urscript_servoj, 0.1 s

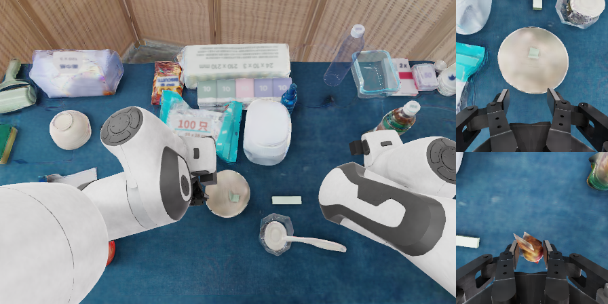R joints 21 8 -19 -150 22 166 -78, 468 -253 89, 16 5 -99, 25 -97 -1, 31. L joints -16 4 0 -150 -39 155 54, 425 103 105, 3 -29 -96, -99 -16 1, 50. Camera 233 27 819, 37 3 -93, 11 -99 1
servoj([0.3752, 0.1450, -0.3348, -2.6227, 0.3852, 2.9056, -1.3586]) # right
rq_move(161) # right
servoj([-0.2870, 0.0672, -0.0061, -2.6117, -0.6776, 2.7103, 0.9416]) # left
rq_move(106) # left

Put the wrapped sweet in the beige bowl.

servoj([0.4423, 0.1089, -0.3596, -2.6422, 0.2744, 2.8843, -1.1941]) # right
rq_move(255) # right
servoj([-0.2603, 0.0564, 0.0292, -2.6170, -0.6059, 2.6915, 0.9152]) # left
